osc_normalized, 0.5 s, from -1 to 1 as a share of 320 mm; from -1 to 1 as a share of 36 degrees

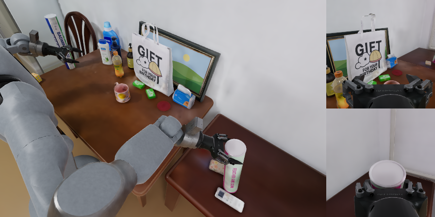R 435 -736 284, 49 -81 -32, -85 -52 0, 68. L 386 213 298, 67 -70 -26, -72 -69 0, 101. Camera 13 -689 867, 52 40 -75, 65 -76 4

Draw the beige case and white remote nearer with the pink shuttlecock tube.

[0.067, 0.119, 0.201, 0.020, 0.049, 0.164, 0.47, 0.000, 0.000, 0.000, 0.000, 0.000, 0.000, -0.99]
